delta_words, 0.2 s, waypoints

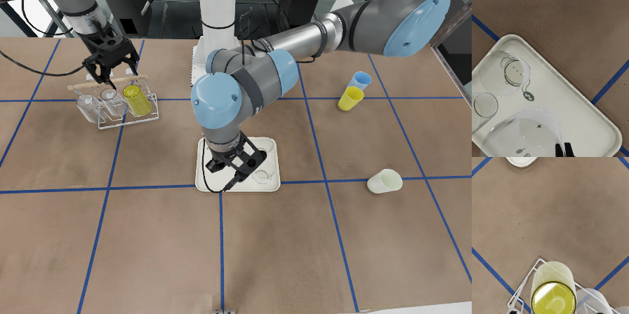R -332 488 483, 1 100 0, -67 1 -74, 78. L 3 540 227, 7 99 8, -70 10 -70, 5. Camera 704, 4 91 41, 100 -5 0

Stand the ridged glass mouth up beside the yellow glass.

R left 2 down 9 away 2 tipaway 0 close 1 L right 6 down 9 near 6 tipaway 0 close 5
